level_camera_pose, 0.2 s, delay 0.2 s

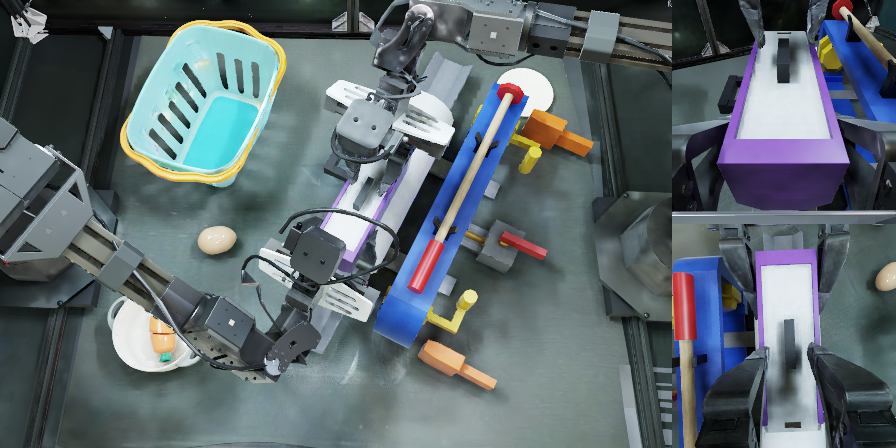R 34 655 310, -25 84 -48, -88 1 48, 30. L 10 706 268, 44 31 84, 88 0 -47, 58. Camera 855, -1 93 36, 100 1 0
R509664328475584452412501548030 L503676317544531584588500453058

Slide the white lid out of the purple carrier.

R508666327474584452412500548028 L503677317544531584588500453017
